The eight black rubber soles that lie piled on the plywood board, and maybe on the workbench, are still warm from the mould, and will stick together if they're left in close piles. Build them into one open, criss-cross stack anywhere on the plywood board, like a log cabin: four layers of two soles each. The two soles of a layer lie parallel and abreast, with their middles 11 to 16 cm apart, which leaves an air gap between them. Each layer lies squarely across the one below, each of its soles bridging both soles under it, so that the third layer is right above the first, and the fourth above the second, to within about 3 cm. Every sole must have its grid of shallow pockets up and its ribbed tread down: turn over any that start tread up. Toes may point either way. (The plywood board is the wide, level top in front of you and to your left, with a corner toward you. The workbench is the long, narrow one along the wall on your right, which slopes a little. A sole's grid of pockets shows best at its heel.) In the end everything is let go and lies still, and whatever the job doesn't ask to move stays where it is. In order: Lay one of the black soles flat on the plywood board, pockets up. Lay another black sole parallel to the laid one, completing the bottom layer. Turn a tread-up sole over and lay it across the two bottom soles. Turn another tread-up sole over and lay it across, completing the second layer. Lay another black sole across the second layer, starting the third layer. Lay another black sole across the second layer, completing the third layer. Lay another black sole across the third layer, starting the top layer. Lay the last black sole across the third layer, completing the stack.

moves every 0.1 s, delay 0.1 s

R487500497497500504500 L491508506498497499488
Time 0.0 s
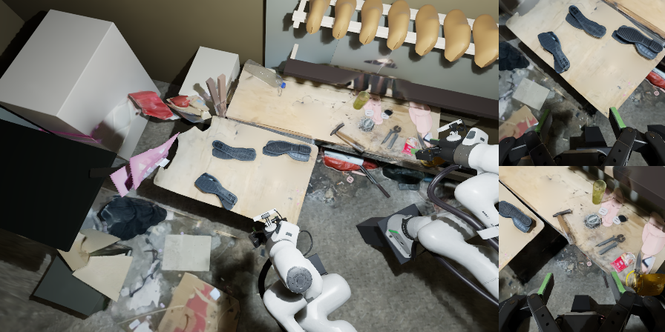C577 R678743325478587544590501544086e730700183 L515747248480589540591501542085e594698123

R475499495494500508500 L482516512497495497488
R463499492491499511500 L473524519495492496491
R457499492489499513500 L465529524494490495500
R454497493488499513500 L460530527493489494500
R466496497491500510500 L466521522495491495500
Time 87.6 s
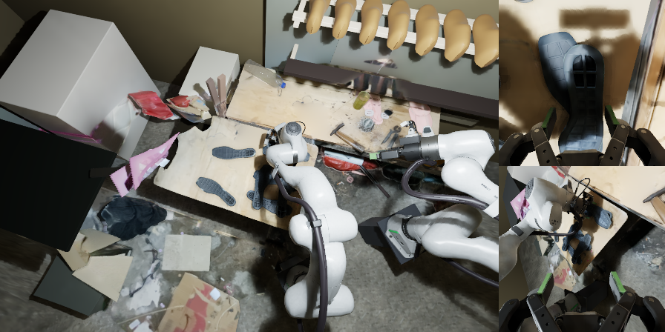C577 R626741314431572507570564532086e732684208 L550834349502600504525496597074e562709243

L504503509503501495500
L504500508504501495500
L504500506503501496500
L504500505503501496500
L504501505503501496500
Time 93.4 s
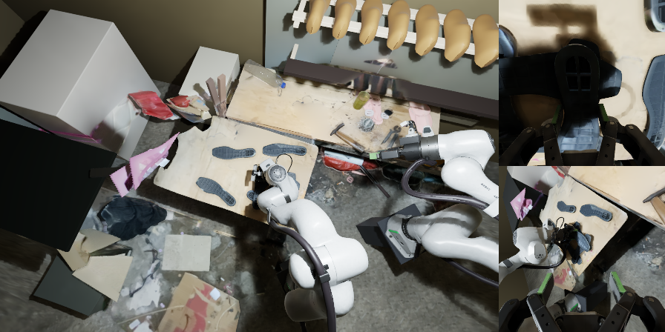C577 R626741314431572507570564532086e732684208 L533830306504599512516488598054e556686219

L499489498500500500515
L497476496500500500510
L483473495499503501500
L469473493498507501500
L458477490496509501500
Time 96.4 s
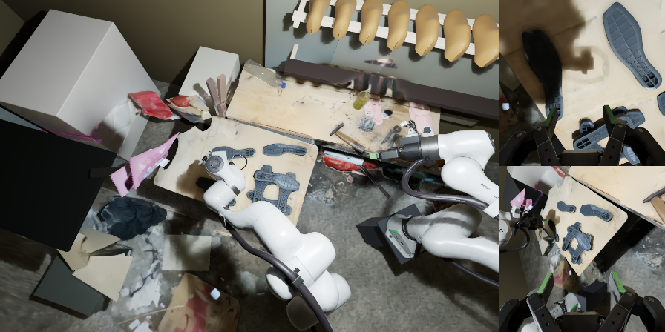C577 R626741314431572507570564532086e732684208 L471807304501600503562497578070e538690218

L497499498497499502500
hold
hold
hold
hold
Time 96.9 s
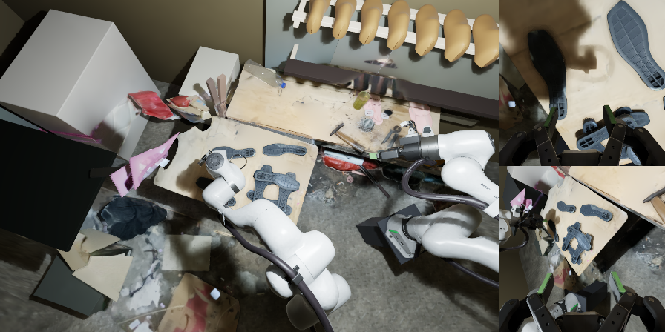C577 R626741314431572507570564532086e732684208 L470807304500600500563500578070e538691219

hold
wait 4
L498509494
L495518488
L492530480499501500500
L489538475
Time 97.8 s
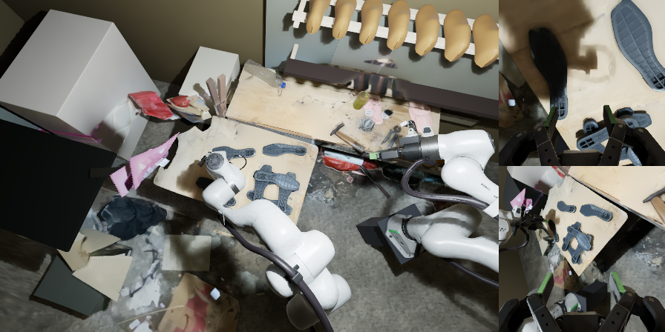C577 R626741314431572507570564532086e732684208 L469809302500600498561501579070e537691219

L488538476500502501500
L487539475
L487538475500502501500
L488535477
L490535481501503501500
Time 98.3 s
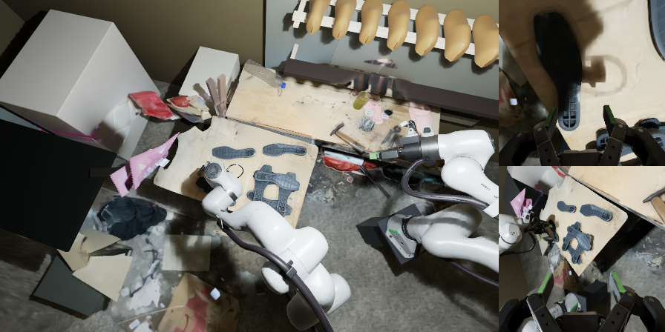C577 R626741314431572507570564532086e732684208 L465824292500600495560504580070e534695222

L492535485501503501500
L494532490502503501500
L496529494502503501500
L497522497502503501500
L498516499503503500500
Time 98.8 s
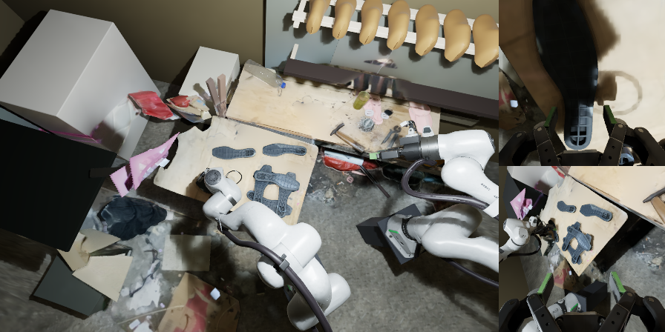C577 R626741314431572507570564532086e732684208 L463835288499600494560506579070e531699224

L498508500503503500500
L498503501503503500500
L498501502503502500500
L498500502503502500500
L498500502503502500500
L498500502503502500500
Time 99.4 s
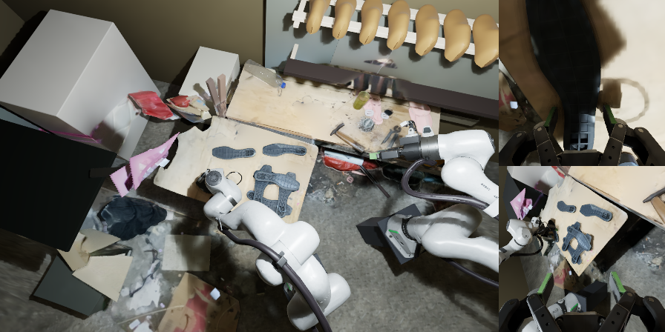C577 R626741314431572507570564532086e732684208 L463838287498600493561506579070e530700225

L499501501503502500460
L501501500502501499460
L503501500502500499460
L503500500501500499460
L505489501501500499460
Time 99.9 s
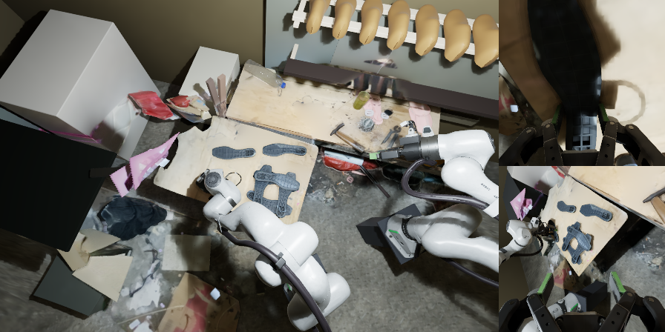C577 R626741314431572507570564532086e732684208 L462838287498600495563505578054e530700225

L506477501501500499460
L520464497501498500460
L533452493
L549447487499495500490
L560445482498494500490
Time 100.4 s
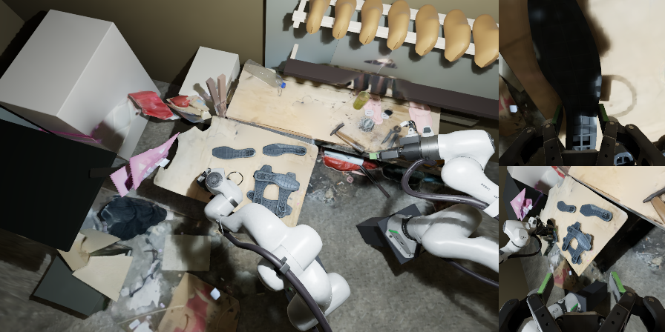C577 R626741314431572507570564532086e732684208 L465832288498600498563503578054e533696221

L566447478497493500490
L565449474497493501490
L560452472497493501490
L554455472497493502490
L536467476497494502490
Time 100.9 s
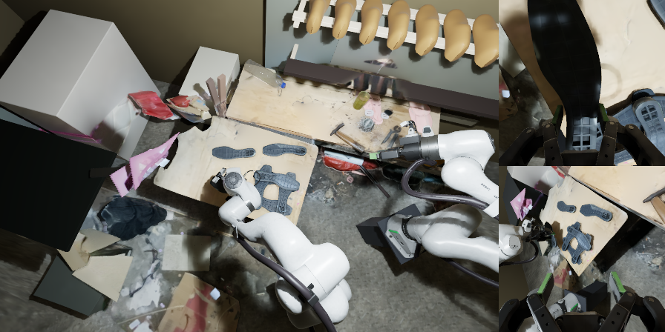C577 R626741314431572507570564532086e732684208 L487817285499600498559502581054e545683210

L520477481497495502490
L508486486497496501490
L501492489497497501490
L499494492497497501490
L498493494497497502490
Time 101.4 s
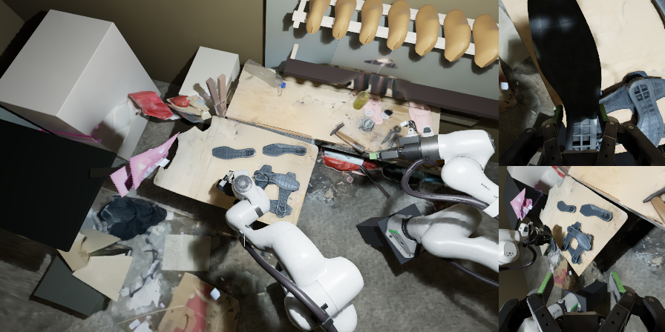C577 R626741314431572507570564532086e732684208 L495811281499600498557502582054e550678202

L499493496498498502490
L500493498
L501495499
L500498500
hold
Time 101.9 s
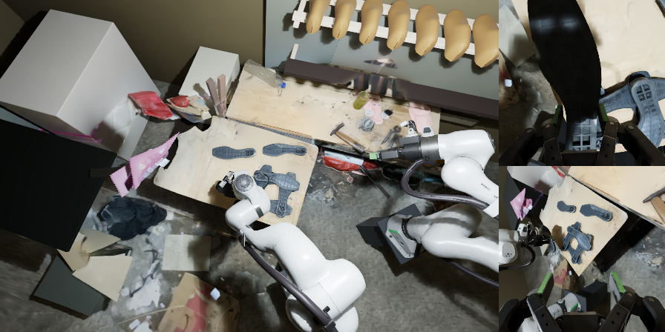C577 R626741314431572507570564532086e732684208 L494809280497600496555505583054e551678201

hold
L500502500
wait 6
L511504498500499500490
L523508495499498500490
L536511492499497500490
L545511491500496501490
L549510490501496501490
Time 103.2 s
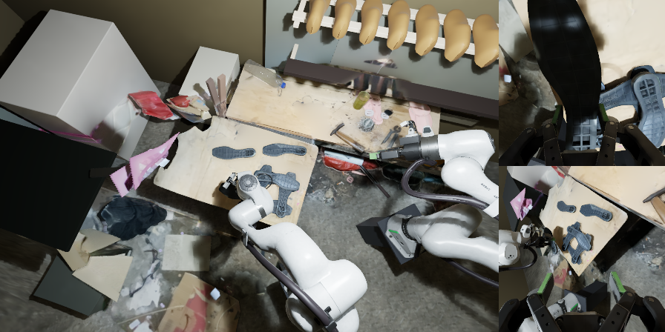C577 R626741314431572507570564532086e732684208 L500812278498600493554507584054e552677201

L549509489501495501490
L549508488501495501490
L548508488501495502490
L534504491502496502490
L534505491502496501490
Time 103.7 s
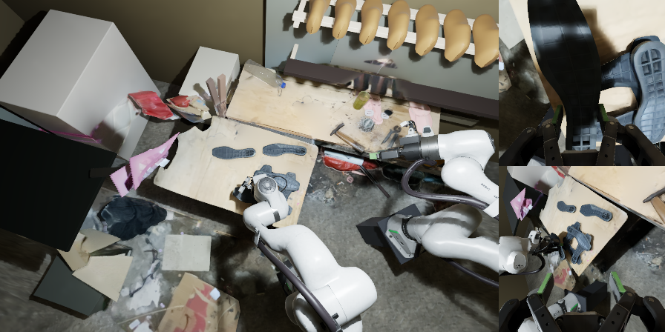C577 R626741314431572507570564532086e732684208 L518817274498600491549509586054e556676198

L535506491502496501490
L538508491502496501490
L535515492502497501490
L529522494502497501490
L517524497
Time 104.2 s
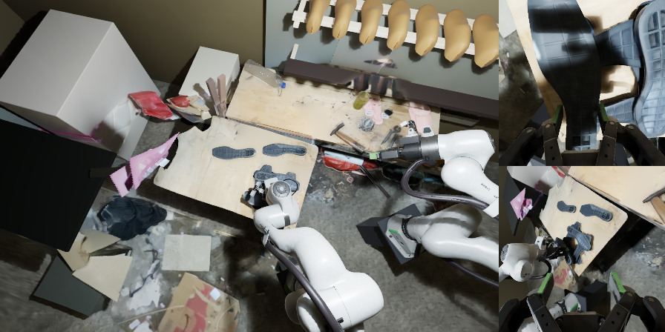C577 R626741314431572507570564532086e732684208 L531822271497600491546509588054e559675196

L508526499
L502522502
L500519504
L500513505
L499508506
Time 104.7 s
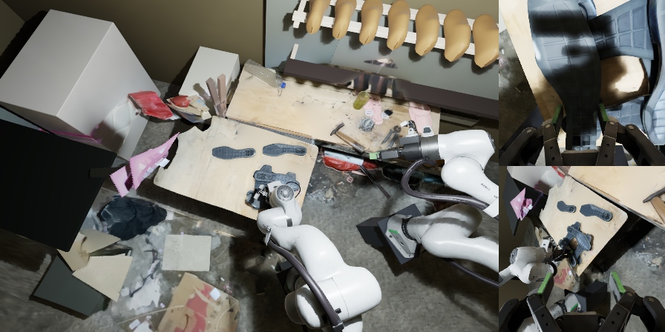C577 R626741314431572507570564532086e732684208 L534829269497600492545509589054e558676200

L499504506
L499503506
L499503506
L499503506
L499503506501500500516
L499503505500500500516
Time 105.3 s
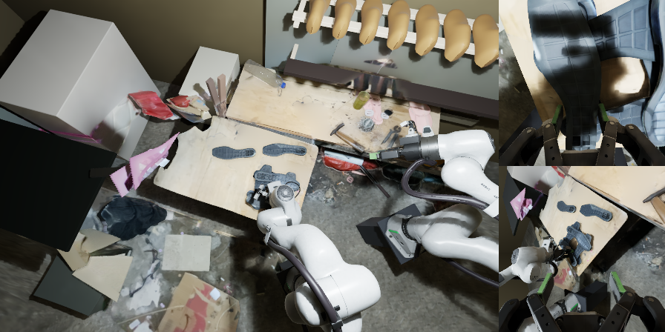C577 R626741314431572507570564532086e732684208 L534829269497600492544508589054e558677201

L500489506500500500516
L501476507500500500510
L504473517500498500505
L509472526500495499500
L512475533500494499500
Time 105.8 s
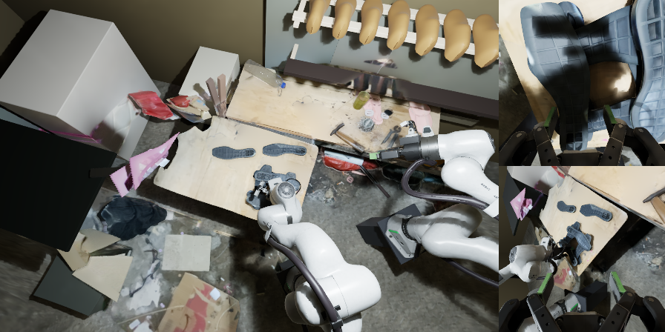C577 R626741314431572507570564532086e732684208 L534826275496600494544507589072e558677202

L516483537499493498500
L518490540499492498500
L519497543499491497500
L516501532498493497500
L515502532498493497500
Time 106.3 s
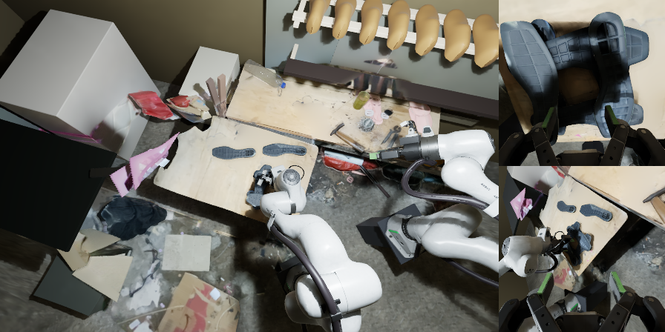C577 R626741314431572507570564532086e732684208 L539820291495600498537504593074e559678206

L515500534498492497500
L517498540498492497500
L515497531498493497500
L515494533498493496500
L515491534498492496500
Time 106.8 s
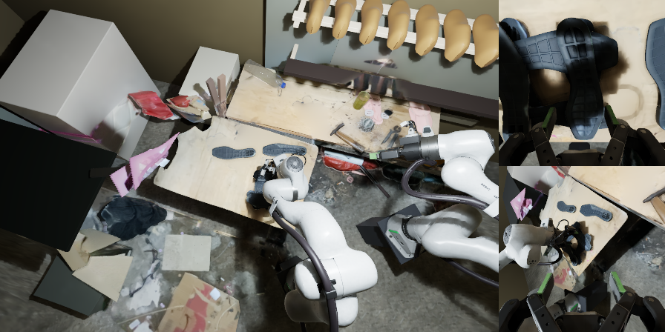C577 R626741314431572507570564532086e732684208 L542820303496600499531503595074e559682213

L516487539499492497500
L514488530499494497500
L515485530499494497500
L515482530498493497500
L514480531498492497500
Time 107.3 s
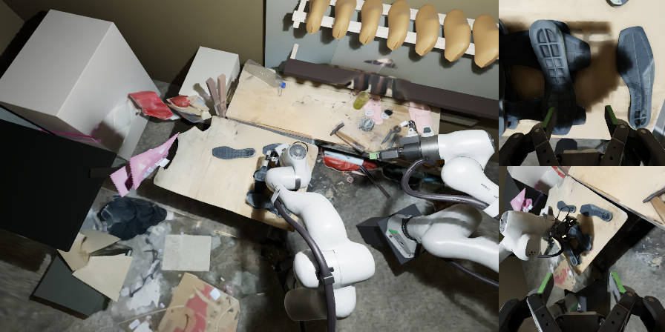C577 R626741314431572507570564532086e732684208 L546816316497600500524500597074e560685218

L513481527498493497500
L515477532499493496500
L517473537499492496500
L515479529499493496500
L512486518498496497500
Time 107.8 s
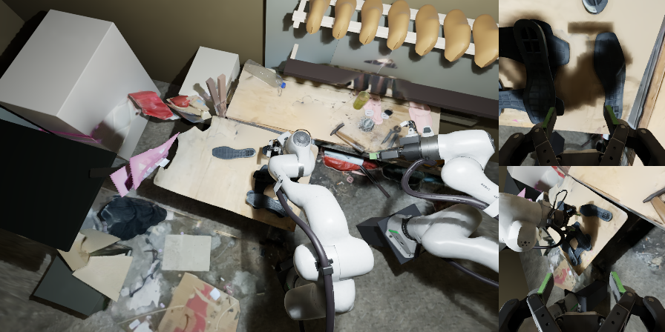C577 R626741314431572507570564532086e732684208 L549809329497600502516498599074e561687222

L509495506497498497500
L506498499497498497500
L505498497497498497500
L505497496497499497500
L504496496498499498500
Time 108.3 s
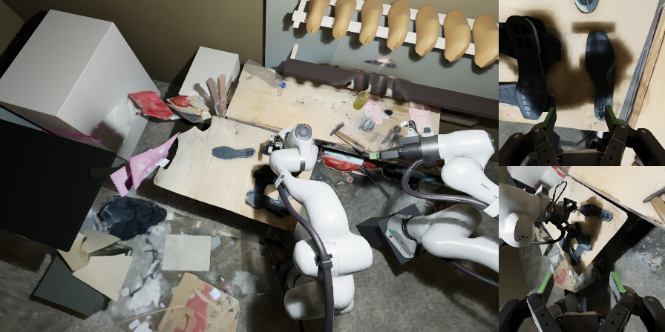C577 R626741314431572507570564532086e732684208 L551807333499600501513499599074e561689224

L503497498
L501498498
L500499498
L498499498
L498499499
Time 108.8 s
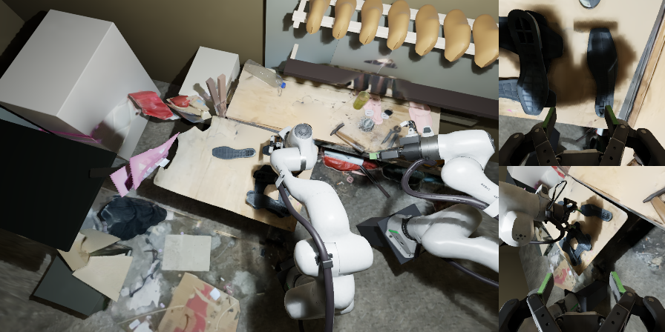C577 R626741314431572507570564532086e732684208 L552806332500600500512500599074e561689225

hold
hold
hold
hold
hold
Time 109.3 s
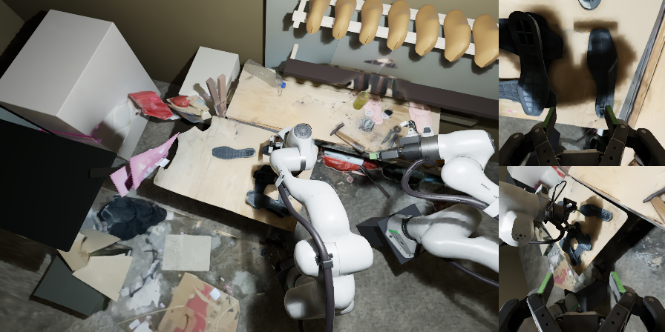C577 R626741314431572507570564532086e732684208 L552806332500600500512500599074e561689225

L503508506
L505517512
L509528521
L510538530500500499500
L510542534
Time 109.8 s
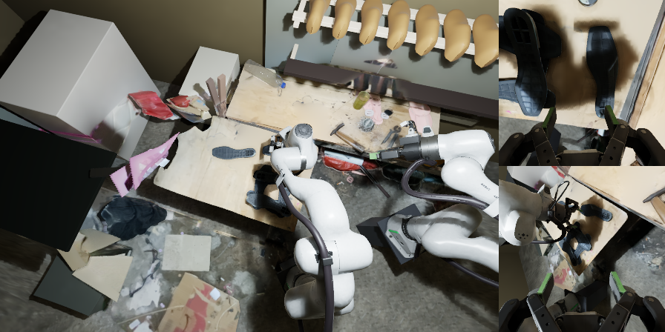C577 R626741314431572507570564532086e732684208 L553809333500600499513501599074e562691227

L510545539
L510546541
L510543540
L508543536502498499500
L507544532503497499500
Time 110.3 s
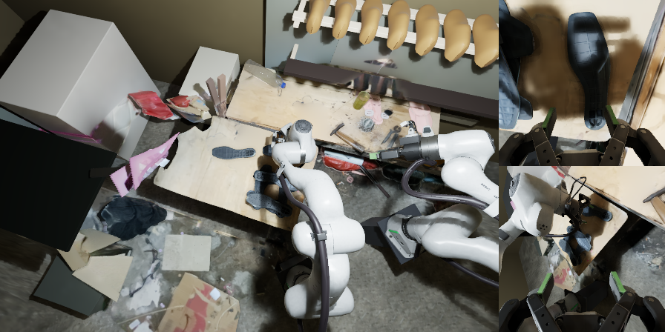C577 R626741314431572507570564532086e732684208 L557822342501600498515502599074e562701237

L504541525503497499500
L503537519502497500500
L502529514502497500500
L502521512502497500500
L501514510502497500500
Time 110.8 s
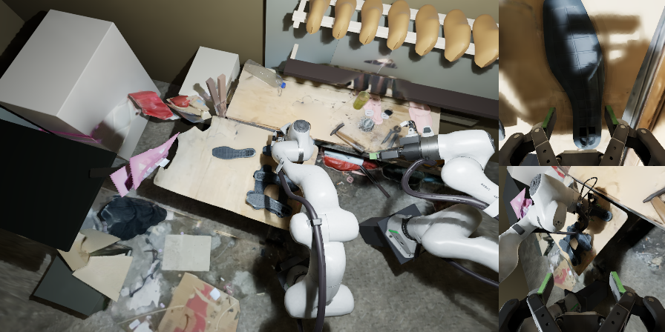C577 R626741314431572507570564532086e732684208 L559834347501600498516502599074e563710244

L501509509502497500500
L500507508503497500500
L501506508502497500500
L501506507502497500500
L501506506502497500500
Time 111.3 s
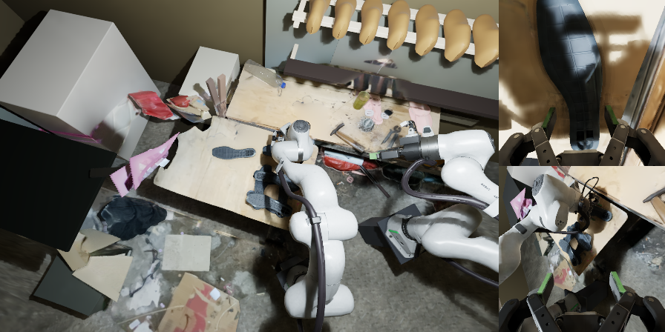C577 R626741314431572507570564532086e732684208 L559836348501600499515501599074e563712245

L501505504501498500460
L501503502501499500460
L500501501500500500460
L500499501500500500460
L498485499500500500460
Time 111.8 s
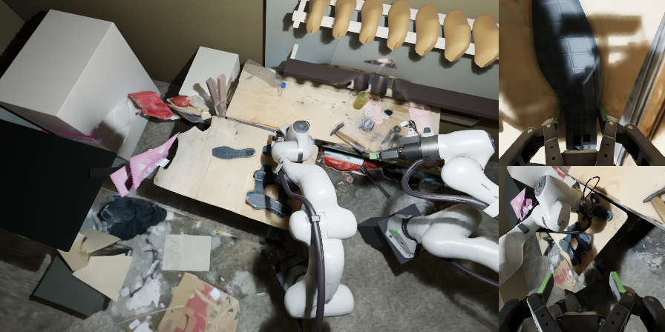C577 R626741314431572507570564532086e732684208 L559837349501600500513500599052e563713246

L497472496500500500460
L488461483499508500460
L480451468498516501490
L472449452497524501490
L467449440496528502490
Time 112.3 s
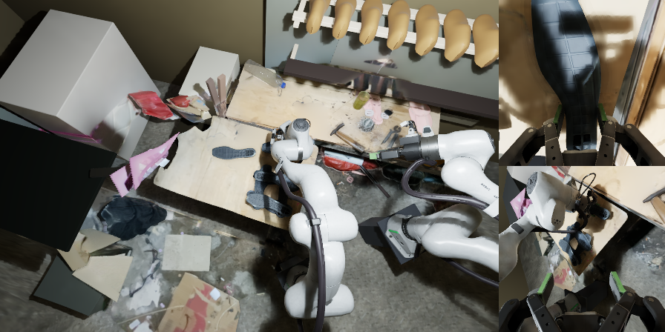C577 R626741314431572507570564532086e732684208 L556830350501600502519498598051e562709243

L466451433496530502490
L476464443496523501490
L478465442496523501490
L479466442496524502490
L476464439496527502490
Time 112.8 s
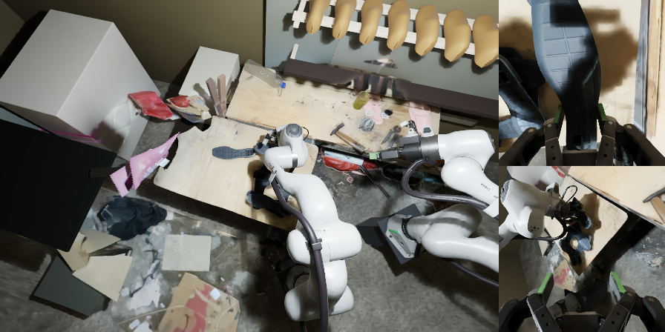C577 R626741314431572507570564532086e732684208 L546817336500600500545500589051e557696232

L482470450497521502490
L488478461497514501490
L496486471498508501490
L500493478498506501490
L500495482498505501490
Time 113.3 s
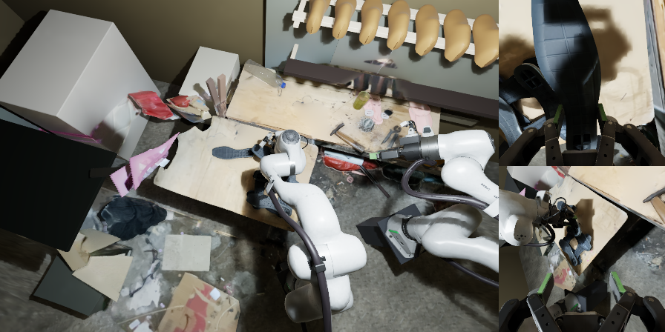C577 R626741314431572507570564532086e732684208 L540810327499600499559501580051e556688223

L498495484498504501490
L497494487499503501490
L497494490
L498495494
L500498497
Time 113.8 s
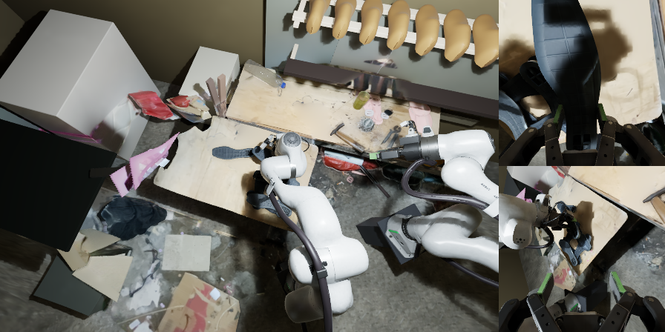C577 R626741314431572507570564532086e732684208 L540809323498600498562503578051e557687221

hold
L501502502
L500502502
L500502503
L500502503
L500502503
L500502503
L500502503
L500502503
L495503496499507500490
L490504489499515500490
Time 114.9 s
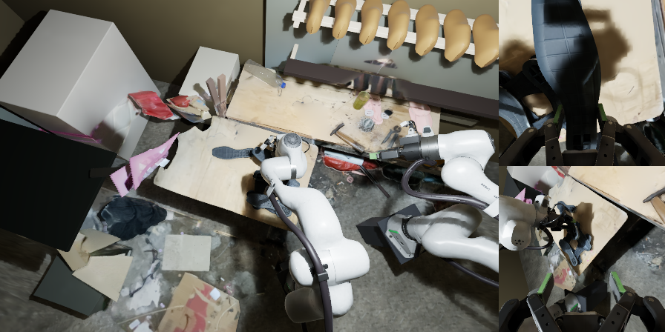C577 R626741314431572507570564532086e732684208 L540809322498600497563503577051e557686220

L485505482499522500490
L482506476499526500490
L482505473499528501490
L484503471500528501490
L485501471501529501490
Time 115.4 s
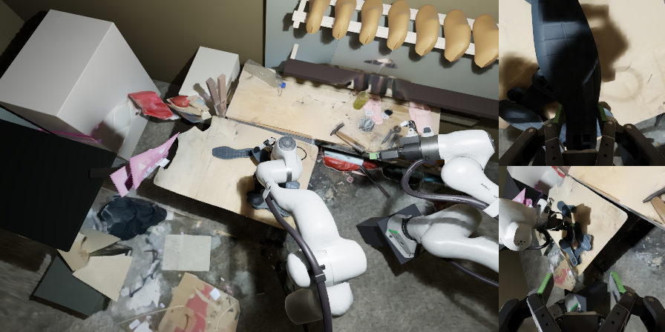C577 R626741314431572507570564532086e732684208 L534812316496600494583506555051e555686218

L486500470501529500490
L486499470501529500490
L485499469501529501490
L485500469502529501490
L486500469502530501490
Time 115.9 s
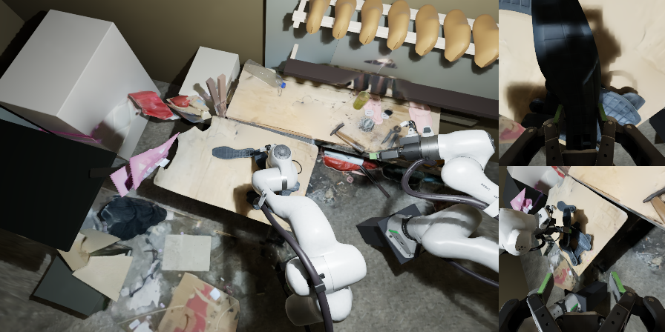C577 R626741314431572507570564532086e732684208 L527814307494600494597507522051e553683214

L486500469502530500490
L486500469501529501490
L485500469501529501490
L486500470501529501490
L486501470501529501490
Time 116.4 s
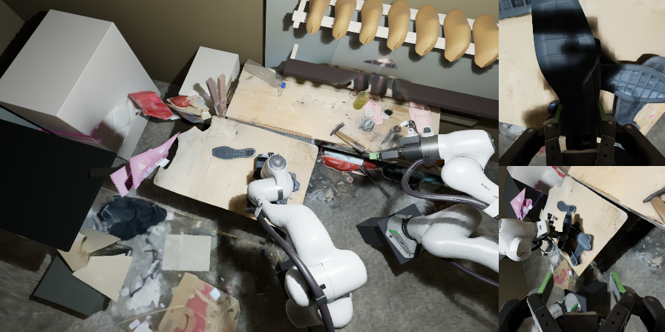C577 R626741314431572507570564532086e732684208 L522816298493600495599507490051e552681210

L486502470501529501490
L488508473502525501490
L490514475502521500490
L494519482502513500490
L498522488502508500490
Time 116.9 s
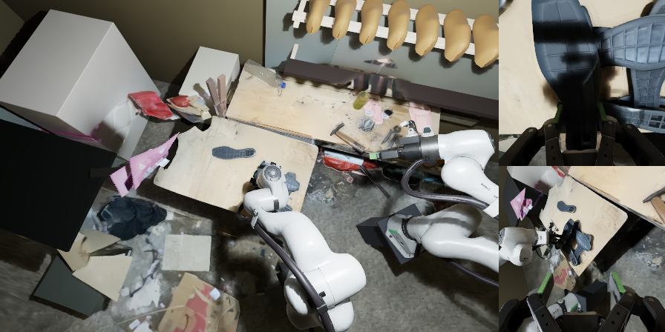C577 R626741314431572507570564532086e732684208 L516820290491600496592506460051e551680207

L500520494502504501490
L500517498502503501490
L499512499
L499506499
L498503499
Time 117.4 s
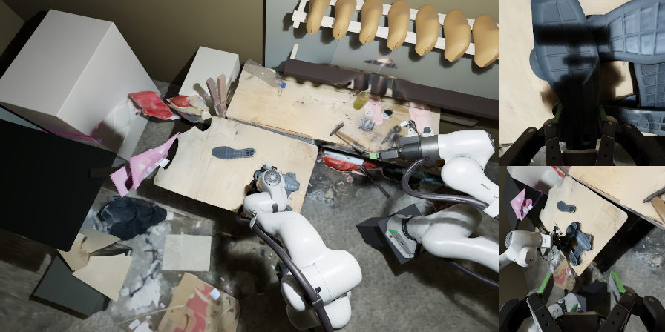C577 R626741314431572507570564532086e732684208 L516827288491600497589507455051e549682209

L498501499
L498500499
L498500499
L498501498501499500519
L499501498501499500519
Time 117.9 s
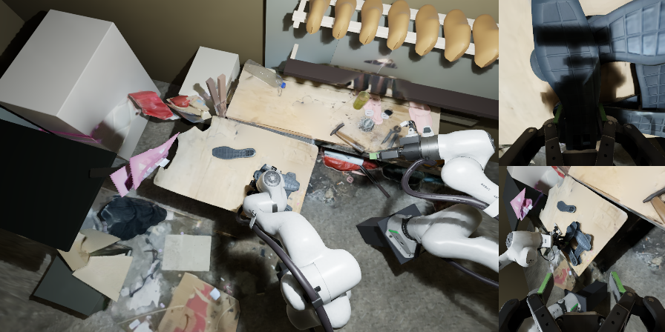C577 R626741314431572507570564532086e732684208 L516827288491600498589507455051e549682209

L501487499500499500519
L503474500500500500512
L497467509500505499507
L491465516499511498500
L484473524498518497500
